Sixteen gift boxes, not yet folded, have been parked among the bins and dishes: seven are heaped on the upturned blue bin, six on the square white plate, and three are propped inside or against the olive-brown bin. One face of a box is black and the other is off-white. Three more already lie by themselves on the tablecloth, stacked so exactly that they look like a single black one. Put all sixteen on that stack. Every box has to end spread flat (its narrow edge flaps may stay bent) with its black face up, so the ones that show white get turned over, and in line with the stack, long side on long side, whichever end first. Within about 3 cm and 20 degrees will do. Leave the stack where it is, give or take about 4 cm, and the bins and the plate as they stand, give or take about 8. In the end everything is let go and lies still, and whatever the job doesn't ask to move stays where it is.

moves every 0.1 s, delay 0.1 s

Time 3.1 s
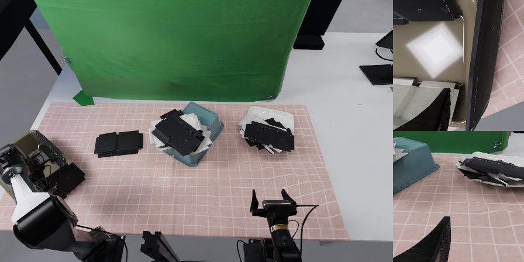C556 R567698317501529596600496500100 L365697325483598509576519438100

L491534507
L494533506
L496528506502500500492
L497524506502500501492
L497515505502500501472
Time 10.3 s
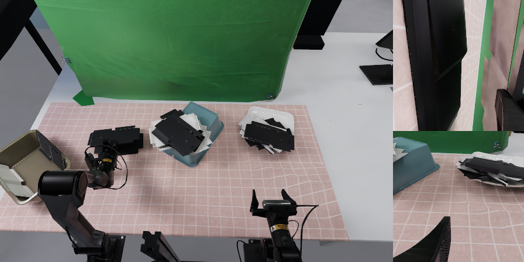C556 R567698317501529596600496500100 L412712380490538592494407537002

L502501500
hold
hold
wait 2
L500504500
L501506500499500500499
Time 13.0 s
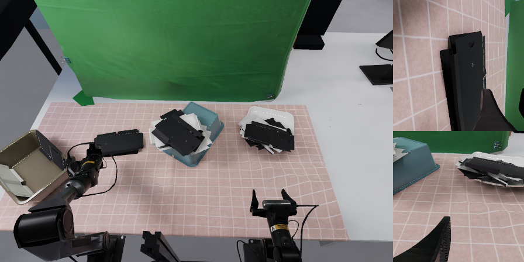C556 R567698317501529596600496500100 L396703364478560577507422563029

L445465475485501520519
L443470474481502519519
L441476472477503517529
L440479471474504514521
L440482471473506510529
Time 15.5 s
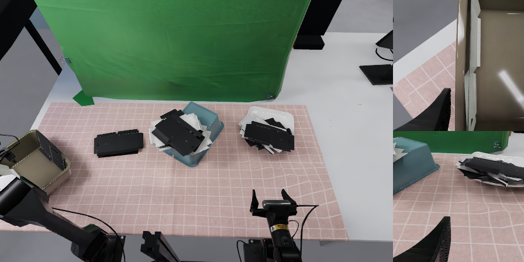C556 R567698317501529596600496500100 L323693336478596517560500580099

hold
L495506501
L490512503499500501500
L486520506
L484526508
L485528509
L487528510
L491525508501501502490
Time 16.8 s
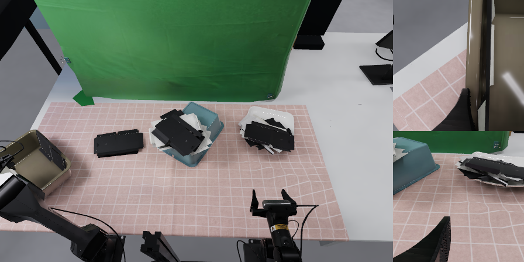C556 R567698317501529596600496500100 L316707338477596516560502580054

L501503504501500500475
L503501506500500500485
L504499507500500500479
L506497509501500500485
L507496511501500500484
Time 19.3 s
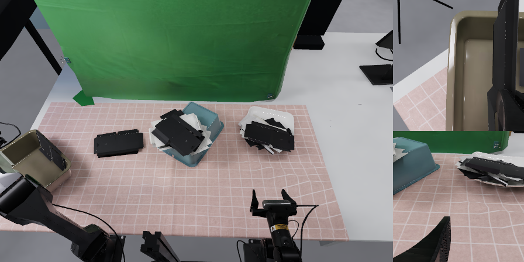C556 R567698317501529596600496500100 L321682343465591523559502580001

hold
hold
hold
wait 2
L505497503499504504500
L511494505499507508500
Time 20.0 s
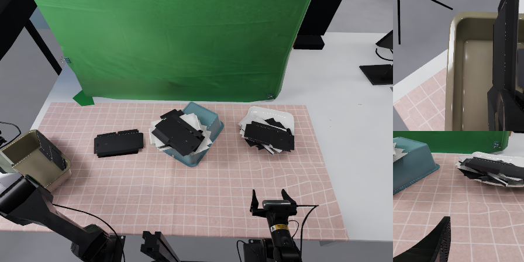C556 R567698317501529596600496500100 L322681343465591523559503580001

L525486512497516517500
L535479517496524526500
L544473523495532534500
L548469525496536539500
L551474527496538540500
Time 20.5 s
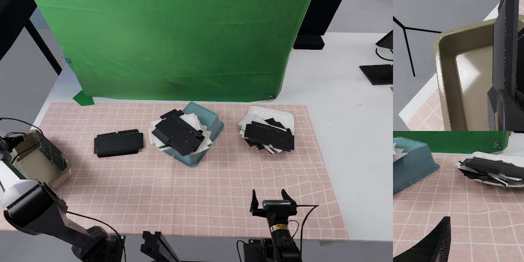C556 R567698317501529596600496500100 L338673349445576536577529557000

L552480527496539540500
L555494528496540539500
L557505529495541538500
L559513530495541537500
L561517531496541537500
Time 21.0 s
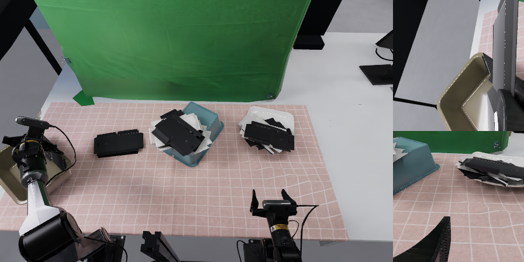C556 R567698317501529596600496500100 L359671358441549564572568514000

L562519530497540536500
L563521530499538535500
L558527527499535531500
L553533524500531526500
L549545522498528520500
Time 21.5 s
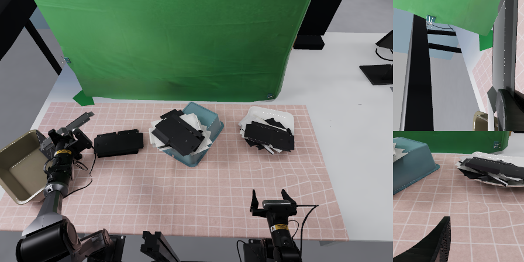C556 R567698317501529596600496500100 L384680369467529590531593481000

L548552521496528517500
L546556519496527513500
L545556519496527510500
L543553517498525507500
L541550515499523505500
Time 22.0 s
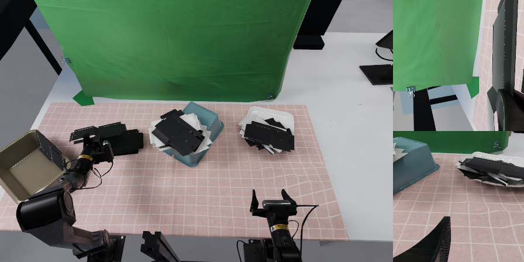C556 R567698317501529596600496500100 L404701377499530595501595470000

L531538510501518503500
L523527508501513502500
L512513505502507501500
L505505504502504501500
L501502502
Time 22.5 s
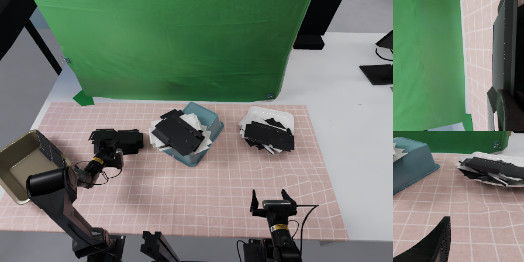C556 R567698317501529596600496500100 L414713380517531594492595470000

L500501502
L499502502
L499502502
L499502501
hold
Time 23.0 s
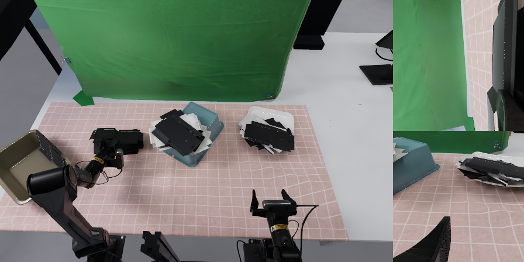C556 R567698317501529596600496500100 L415714380519530594491595471000

hold
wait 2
L498499499499498501500
L496497499499497503500
L495497498498497504500
L494496497497496504500
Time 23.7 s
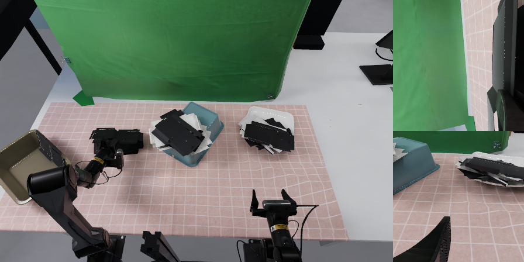C556 R567698317501529596600496500100 L414713381517530594489595471000

L496500497497497503530
L498503497496498502530
L498514497492498501520
L498523497487497500500
L498525493484497500500
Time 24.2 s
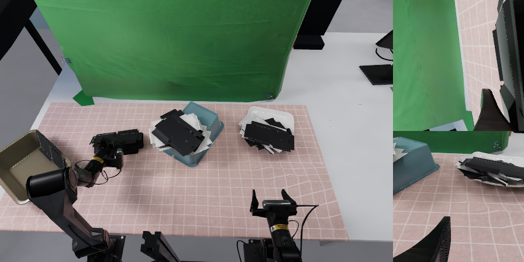C556 R567698317501529596600496500100 L413715380514535593487593467029

L497526489481497499500
L496515476483497499500
L495503466486498499500
L495494462492498499500
L494495461495498499500
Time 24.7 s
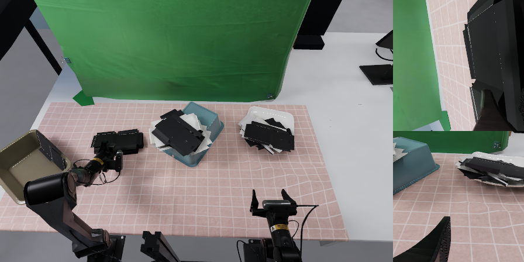C556 R567698317501529596600496500100 L412719372512552585488585449029

L491497473496494499500
L487498485496490498500
L476495492493480494510
L465492494491470490510
L455487496491460484514
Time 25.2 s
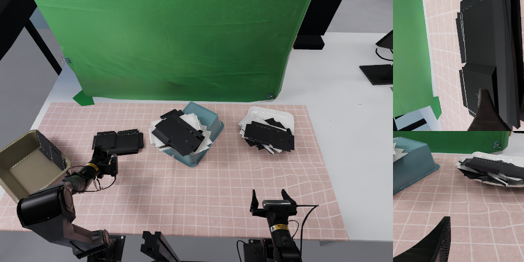C556 R567698317501529596600496500100 L407716366504555583496583445037

L450483498492454480510
L449482497493451477514
L450482496495449475509
L452483494497448475513
L453484494498447476509
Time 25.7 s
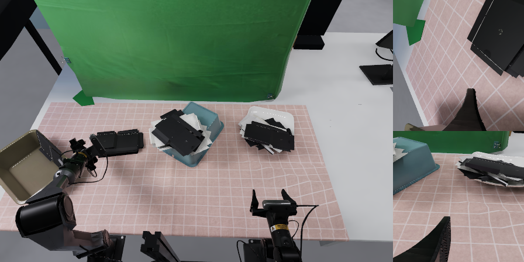C556 R567698317501529596600496500100 L387709367471566569552571453059

L452486493499447476513
L454488492500447476509
L456489491502446473512
L456489491503445471509
L457489491504447469513
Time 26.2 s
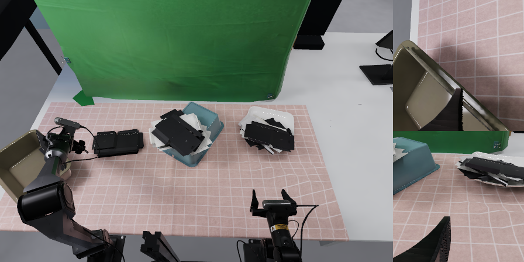C556 R567698317501529596600496500100 L366700369453580538588545514082

L459489491506448467509
L464490491507453468511
L469490492507458470507
L479493493505469476506
L488496494503478482500
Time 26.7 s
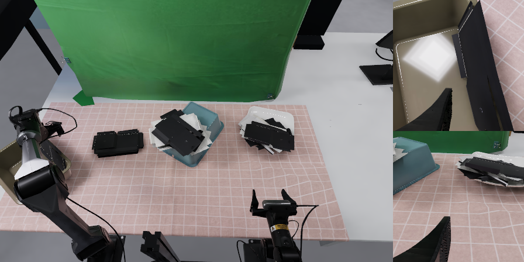C556 R567698317501529596600496500100 L349694370469593521571508569098

L497500495501488489500
L502501495499494493500
L504501496499497496500
L503501496499498497500
L503501496499498497500
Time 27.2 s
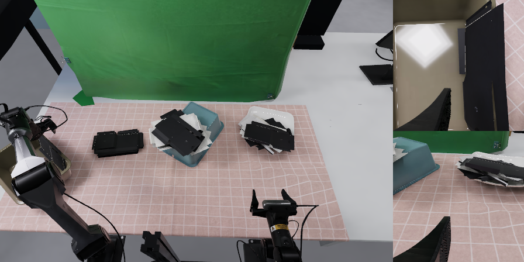C556 R567698317501529596600496500100 L347694370474594520565502576099

L503501496499498498500
L502500496
L501500497
L501500498
hold
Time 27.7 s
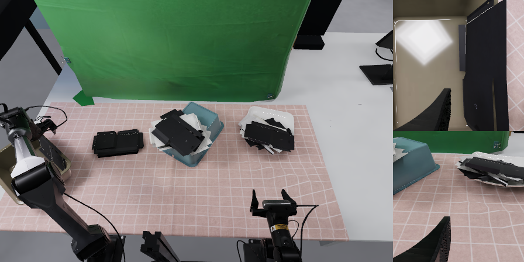C556 R567698317501529596600496500100 L348694369475595519564502577099

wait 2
L498507502502500497500
L495514504505499495500
L490524508508499493500
L487533512510499492500
L488535514508500494500
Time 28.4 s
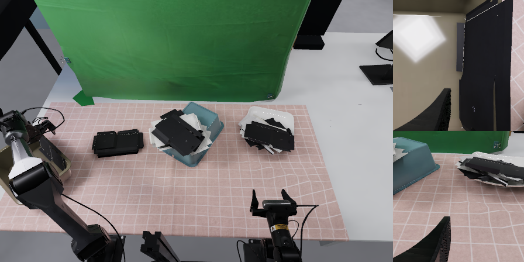C556 R567698317501529596600496500100 L346699370482595524561491579099

L490534514505500497500
L493525512503501500487
L495519511502501501487
L498511509501502501470
L500506508501502501476
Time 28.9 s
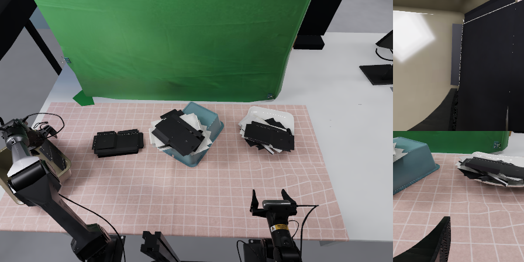C556 R567698317501529596600496500100 L344709373485595528559486579075

L501502506501502501467
L500500505501502502477
L496498501501501502475
L493495496501501502485
L491494493501502502479
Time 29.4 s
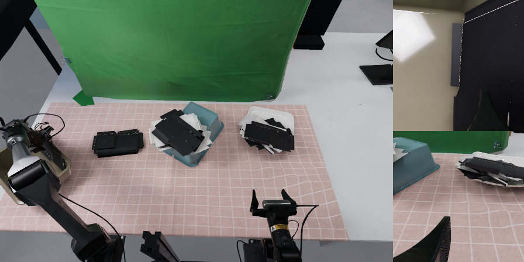C556 R567698317501529596600496500100 L344709373486595527559486579028

L490492490501502502485
L490490490501502501486
L492490490500501501492
L495491493500502501492
L498491498
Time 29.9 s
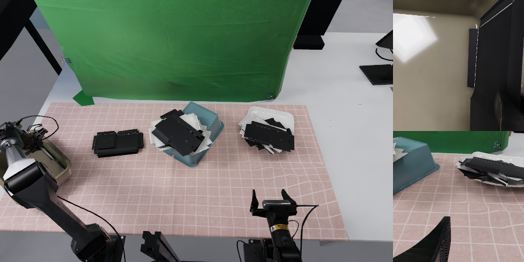C556 R567698317501529596600496500100 L340708369485595527559486579003

L499483500502502502500
L499476500503501503500
L499463498504500504500
L499455496505500505498
L499450495505500505498
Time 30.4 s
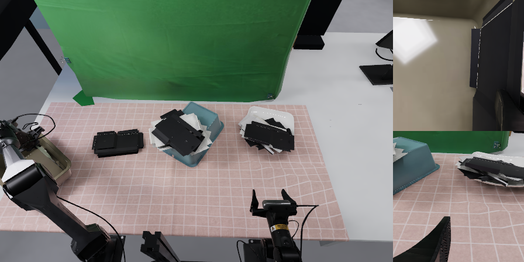C556 R567698317501529596600496500100 L340699368483594530560486579003

L500449494505499506498
L500455494505499505498
L500462495504499505498
L499476497503499503498
L499487499
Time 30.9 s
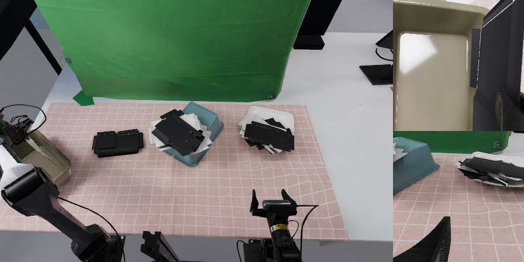C556 R567698317501529596600496500100 L340683366478591535560484579003

L499493499
L499495500
L499495500
L499495500
L499496501
L499497501
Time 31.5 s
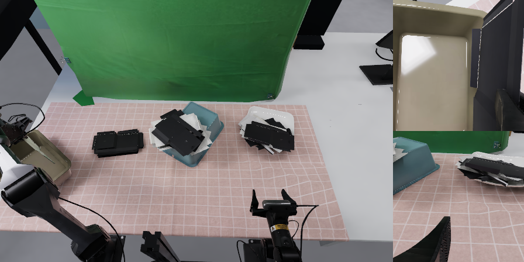C556 R567698317501529596600496500100 L340682366478591536559484579003

hold
hold
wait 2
R496497501501497500500 L504497500499503504498
R492493502501495500500 L508494501499506508498
R481484504503489501500 L519487503499514519498
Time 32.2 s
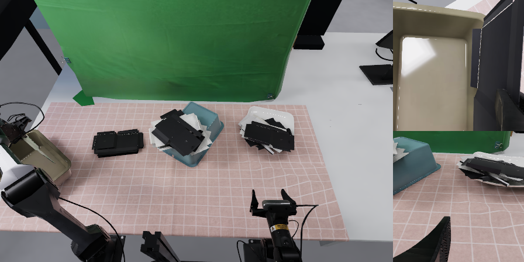C556 R566698317500529596600497501100 L340680366476590536560484578002

R473475505505484501500 L527482507498521528498
R461464504508477503500 L535476510499528536498
R453459503509473504500 L539471511499531541498
R453460500509474505500 L541474512499534544498
R457463497508477505500 L542479512499535544498
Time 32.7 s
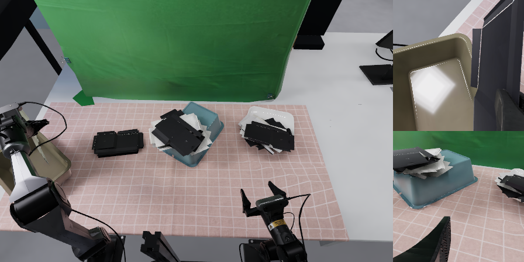C556 R552688318472523593596498529100 L353671367456576548582513556002

R468471497506483504500 L544491513498537543498
R477478497505488503500 L546501513497539543498
R488486499503494502500 L550510514496540543498
R494491500502497502500 L552516514496541543498
R498494501 L554519514497540542498
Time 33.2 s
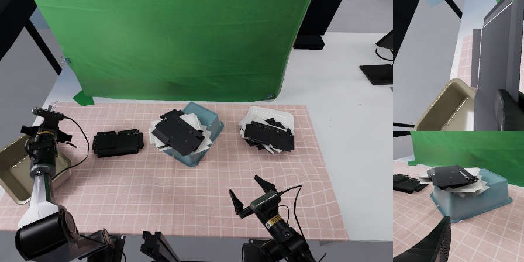C556 R541680316452516587588500548100 L373671370453546575574567505002

R499494501 L556521513498540542498
R499495501 L555527512499537538498
R499495501 L553532511499534535498
R499495501 L548541510498531528498
R500497500 L545551509496529523498
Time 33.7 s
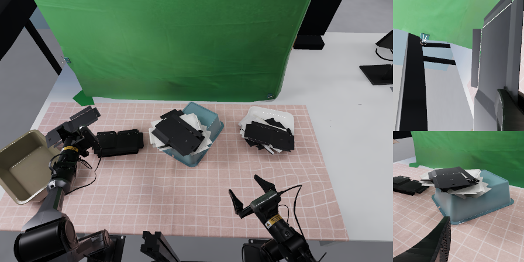C556 R540679317452515586587500549100 L393682373477530593527593476002

L544557508495529518498
L545559507495530516498
L543555505496528511498
L540551503497526508498
L531539501498520504498
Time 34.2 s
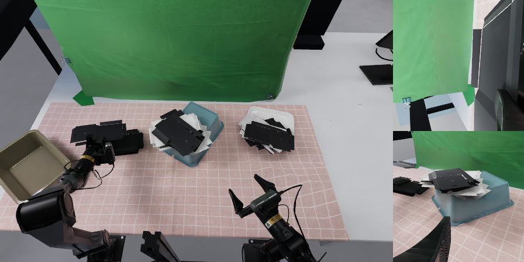C556 R540679317452515586587500549100 L408704376507534594496594466002

L524529500499515502498
L516517499500509501498
L510510498500505500498
L507507497
L506506497
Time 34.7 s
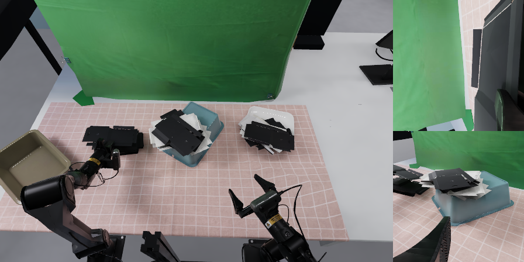C556 R540679317452515586587500549100 L413710376517534592490594467002

L506506497
L505507497
L505506497
L503504498
L502502499
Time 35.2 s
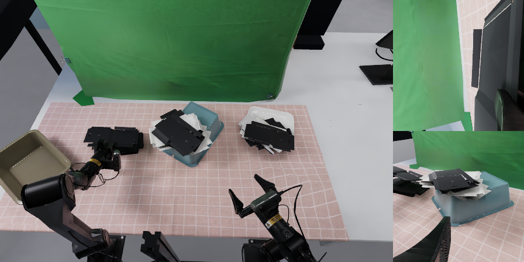C556 R540679317452514586587500549100 L414711376518535592490594467002

hold
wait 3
L499503504500498499498
L499507508501496498498
L499513511500494498499
L497516513499493498499
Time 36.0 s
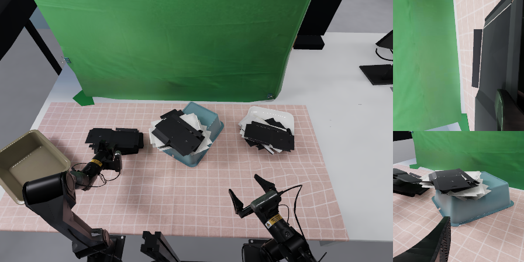C556 R540679317452514586587500549100 L415715377517536592492593465002

L497514510499495498499
L496510507499497498499
L497503506498499499529
L498499506497499501529
L497500500488499503519
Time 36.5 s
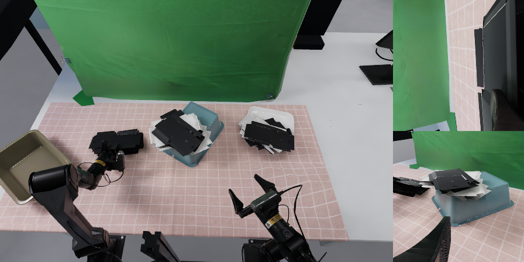C556 R540679317452514586587500549100 L414720378514539591495592461028

L497502494480500506500
L495496481481500506500
L493492470485500506500
L493488467492499504500
L492488467496498502500
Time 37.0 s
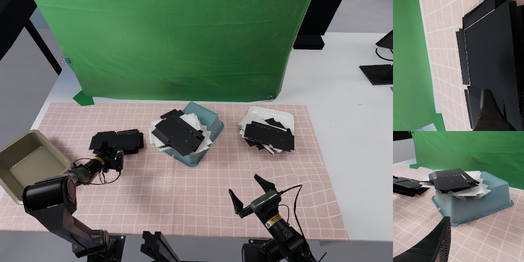C556 R540679317452514586587500549100 L413718370513557581486582444030

L500490477500500500500
L507491487502502499500
L526486493505508497507
L541479495509513496507
L556474494511518494509
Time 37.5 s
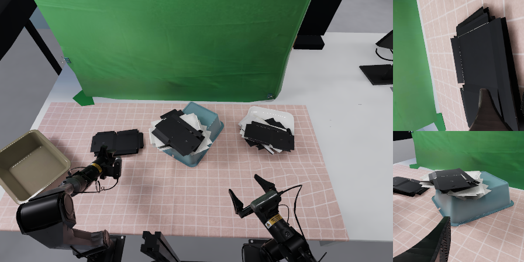C556 R540679317452514586587500549100 L417715364517556581484583446034

L564472493512521493506
L567471491513523492509
L568470491513524492506
L568469490512525492509
L568469490512525491506
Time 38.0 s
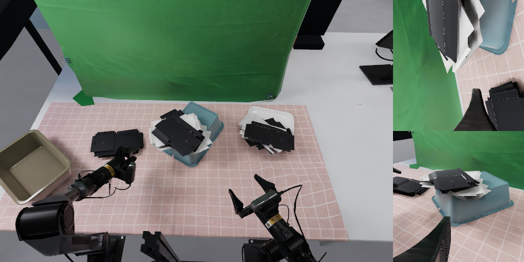C556 R540679317452514586587500549100 L447704360551538577481593468050

L564470492511524491508
L560470494510523491505
L545478497508517493500
L532484498506512495500
L517490500503506497500
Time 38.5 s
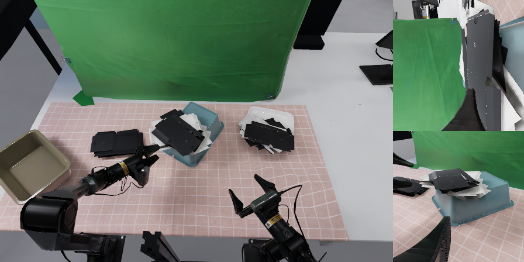C556 R540679317452514586587500549100 L469695356575523562484597484058

L508493502502503498500
L503495503
L502496503
L501496503
L501496504
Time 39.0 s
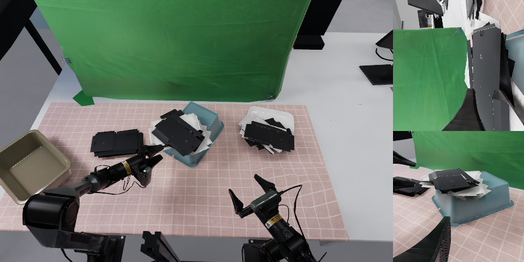C556 R540679317452514586587500549100 L471694356577521560485598485058

L501496503
L501498502
hold
hold
hold
